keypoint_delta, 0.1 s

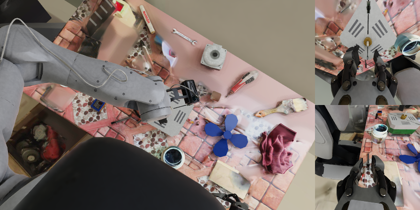R 171 1012 -146, -83 35 43, 46 0 89, 23. L 14 976 134, 11 99 4, 28 1 -96, 38. Camera 1078, 0 99 15, 100 0 0

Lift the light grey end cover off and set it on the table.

R501494500499500497504500505 L510499504495500491492501500
